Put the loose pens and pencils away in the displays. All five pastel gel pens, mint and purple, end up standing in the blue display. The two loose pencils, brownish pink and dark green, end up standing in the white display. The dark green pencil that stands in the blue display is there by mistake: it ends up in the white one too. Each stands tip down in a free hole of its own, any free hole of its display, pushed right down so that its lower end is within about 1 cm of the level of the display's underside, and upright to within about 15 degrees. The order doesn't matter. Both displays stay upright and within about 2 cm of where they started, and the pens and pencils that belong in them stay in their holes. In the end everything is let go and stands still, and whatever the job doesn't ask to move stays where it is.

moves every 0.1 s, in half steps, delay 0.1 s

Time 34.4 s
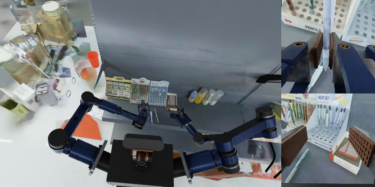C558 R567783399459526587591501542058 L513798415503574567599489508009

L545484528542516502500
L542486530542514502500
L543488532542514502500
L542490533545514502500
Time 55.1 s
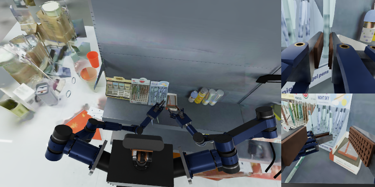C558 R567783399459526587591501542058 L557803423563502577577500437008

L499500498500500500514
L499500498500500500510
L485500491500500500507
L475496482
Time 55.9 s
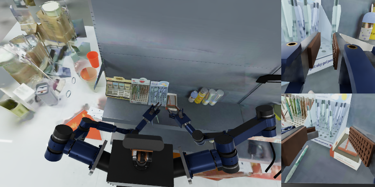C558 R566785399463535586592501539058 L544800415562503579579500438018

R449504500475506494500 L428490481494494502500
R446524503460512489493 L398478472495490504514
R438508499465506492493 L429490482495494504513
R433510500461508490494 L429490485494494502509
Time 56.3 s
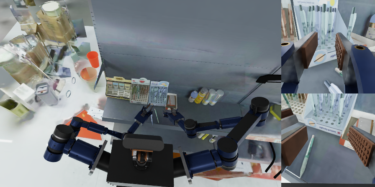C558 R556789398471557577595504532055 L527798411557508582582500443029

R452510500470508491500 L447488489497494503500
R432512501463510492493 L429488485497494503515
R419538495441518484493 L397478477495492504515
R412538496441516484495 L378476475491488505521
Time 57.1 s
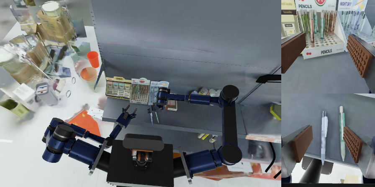C558 R532803397496597526599501511045 L489789402546517587589499454058

R488528497 L416484485495494504500
R496514495 L441490491497494503500
R499504498 L465494495
L485496497
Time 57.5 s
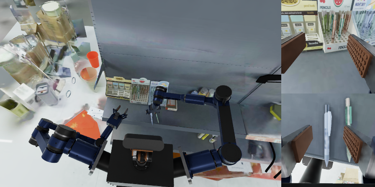C558 R530808397498598521600500509045 L473786399541520589591500458058

L494498499
hold
hold
hold
R501506494493500501480
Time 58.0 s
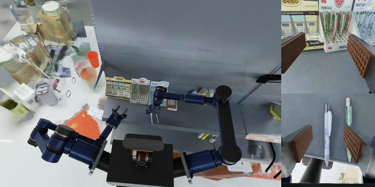C558 R530808397498598521600500509045 L472785399541521589591500458058

R501512489487500500480
R501524479479500499486
R499532470472500500500
R500534477477500500500
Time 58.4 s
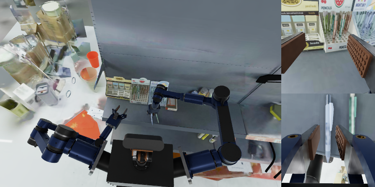C558 R530811394498600509600501509023 L472785399541521589591500458058

R500532487487500500500
R501526494
R500520497
R499512498
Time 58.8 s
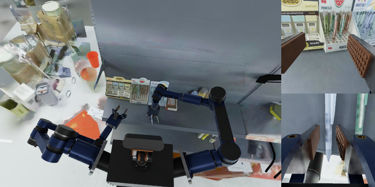C558 R530817391498600500600502509023 L472785399541521589591500458058

R500506500
hold
hold
hold
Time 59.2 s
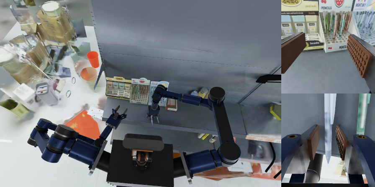C558 R530818391498600500600502509023 L472785399541521589591500458058

hold
R500504500500500500496
R499506498
R500504500500500500495
R500502500500500500493
R500500500500500500493
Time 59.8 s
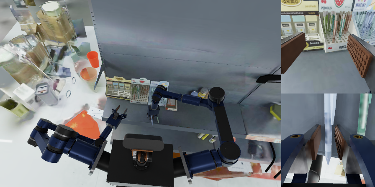C558 R530819391498600500600502509019 L472785399541521589591500458058

R500500500500500500493
R500500500500500500494
R500500500500500500495
R500500500500500500495
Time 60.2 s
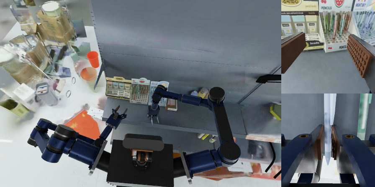C558 R530819391498600500600502509009 L472785399541521589591500458058

R500500500500500500495
R500500500500500500495
R500500500500500500495
R501486502503500500506
R503474503506500501500
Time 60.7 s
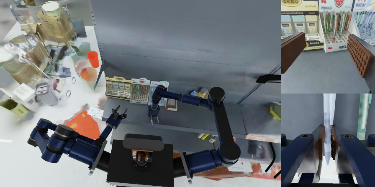C558 R530819390498600500600502509008 L472785399541521589591500458058

R505462509522500502500
R508456514538500503500
R512456518544500503500
R514460524547500504500
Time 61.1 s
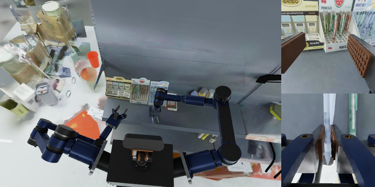C558 R531812392497598520600502509008 L472785399541521589591500458058

R517462527547498504500
R517464527545498502500
R518468529545500502500
R517470530545500505500
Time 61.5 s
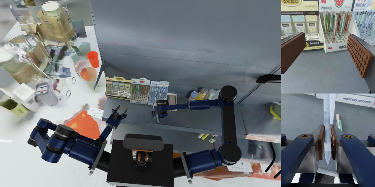C558 R534803399494585553600501509008 L472785399541521589591500458058

R518474529545498505500
R519476531544498503500
R519480531544500503500
R519482531544500503500
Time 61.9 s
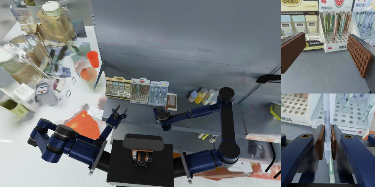C558 R539797408492561579600501509008 L472785399541521589591500458058

R520486528544500503500
R521488529544502503500
R522494531542502505500
R522496534542500505500
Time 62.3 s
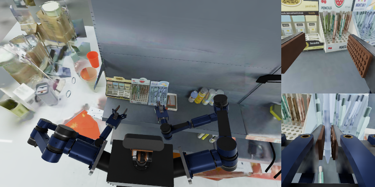C558 R543792415491531595600500509008 L472785399541521589591500458058

R523504532538500503500
R521510529535502502500
R515518522520502502500
R507526512
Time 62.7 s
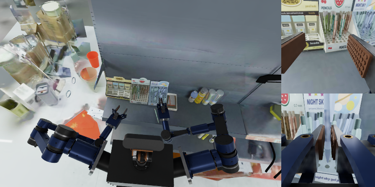C558 R547792423492504600600500508008 L472785399541521589591500458058

R503512507
hold
hold
hold
